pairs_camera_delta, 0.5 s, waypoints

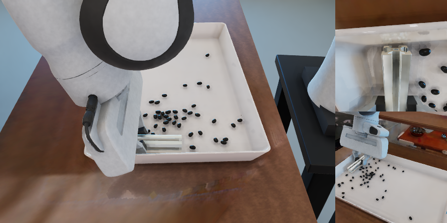R -41 42 533, 39 70 60, 1 -65 76, 20. Camera 398, 1 -76 -65

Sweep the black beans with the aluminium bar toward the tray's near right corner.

position x=+2 y=-16 z=+15 rotation rx=-0.6 ry=-5.7 rz=-5.7 grip=-20
